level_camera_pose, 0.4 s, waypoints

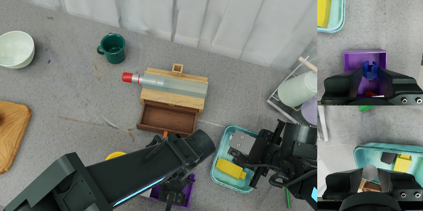R 249 702 177, -16 87 46, -43 36 -83, 30. L 49 728 69, 8 98 -20, -26 -17 -95, 30. Camera 780, 0 92 39, 100 0 0
R562676294484587546457536417030 L512682267508598480474483405030

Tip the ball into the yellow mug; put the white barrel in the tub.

R562679294483587546458535417000 L513684267510597479474482405000
